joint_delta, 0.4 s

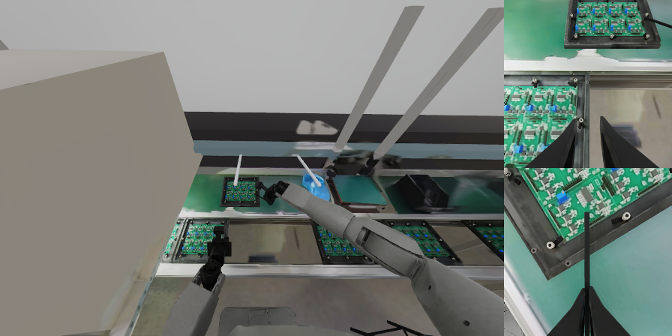R joints -45 -27 69 68 -26 -43 23, 672 -38 51, 30 34 -89, 85 -52 9, 4. L joints -28 19 -14 -119 23 29 -25, 419 189 104, 81 0 -58, 0 -100 0, 25. Torso joints -202. Base. Camera 159 58 827, 72 -1 -70, 0 -100 1

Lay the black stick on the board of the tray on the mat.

R515601425407463463383496 L500500500500500500500502 B500500500
